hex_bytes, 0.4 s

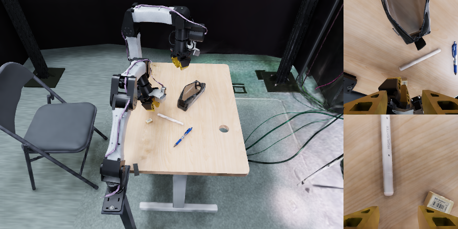R -86 893 885, 36 89 -27, -50 -6 -86, 35. L 41 718 990, -2 98 -17, 58 -13 -80, 31. Camera 953, 0 73 68, 100 0 0

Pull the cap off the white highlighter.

7B480094781F80C7D6A07800800800800800800AE1
